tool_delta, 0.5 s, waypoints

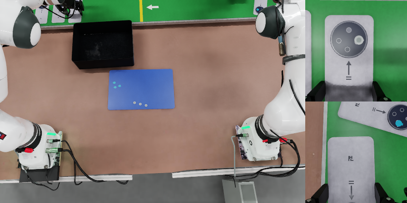R 490 926 972, 20 98 1, 9 -1 -100, 73. L -448 972 846, -2 99 12, 100 1 7, 73. Camera 1029, 0 95 31, 100 0 0

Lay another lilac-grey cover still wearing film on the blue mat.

R500499501500500500487 L503504502499502501487
